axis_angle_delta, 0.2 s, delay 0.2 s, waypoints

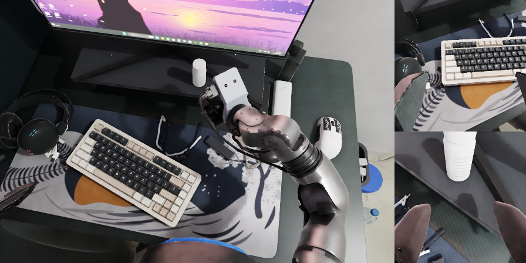R 394 -5 139, 70 47 -54, 56 -83 1, 59. L 163 338 225, 71 -42 -57, -49 -87 3, 82. Camera 90 11 670, 37 3 -93, 8 -100 0

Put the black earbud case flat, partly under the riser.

right position: -1.8 -1.7 -0.4; rotation: 0.10 0.10 0.99 6.5; gripper: 6.0
